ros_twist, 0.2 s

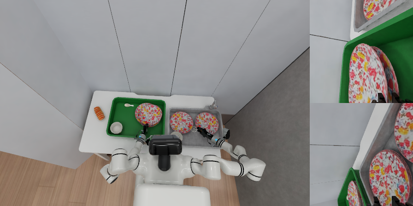R 312 -279 169, 62 64 -45, -31 -32 -90, 26. L 352 138 75, 86 -18 -48, -50 -6 -86, 18. Camera -120 48 1435, 46 3 -89, 6 -100 0

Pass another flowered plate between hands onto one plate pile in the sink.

right_twist: {linear: {x: -0.034, y: 0.201, z: 0.075}, angular: {x: 0.00, y: 0.00, z: 0.27}}
right_gripper: {position: 0.028}
left_twist: {linear: {x: 0.053, y: -0.009, z: -0.029}, angular: {x: 0.00, y: 0.00, z: 0.00}}
left_gripper: {position: 0.018}
